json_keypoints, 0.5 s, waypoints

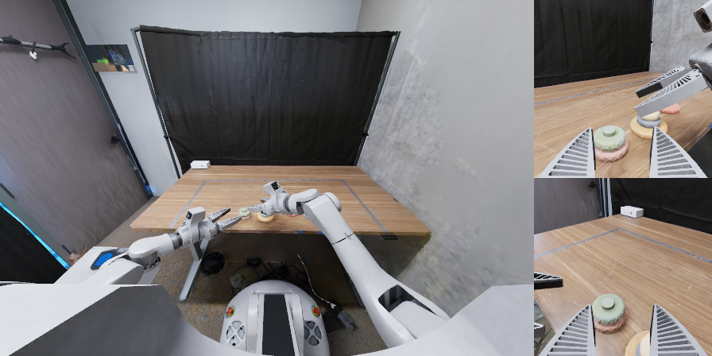R 362 85 99, 62 59 -52, 70 -72 2, 76. L 305 187 89, 74 -63 -21, -65 -76 1, 74. Base. Camera -235 26 588, 87 1 -49, 0 -100 -1
{"right": {"points": [287.6, 14.8, 161.6, 328.5, 119.9, 98.4, 395.3, 50.9, 99.8]}, "left": {"points": [215.6, 263.5, 114.2, 274.5, 151.6, 89.4, 335.3, 223.1, 88.8]}, "base": [0.0, 0.0, 0.000]}

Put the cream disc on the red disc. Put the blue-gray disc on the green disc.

{"right": {"points": [332.1, -40.6, 192.8, 335.3, 41.0, 94.1, 408.3, -11.3, 94.1]}, "left": {"points": [251.0, 148.7, 79.5, 309.3, 35.9, 56.1, 371.2, 108.4, 55.3]}}
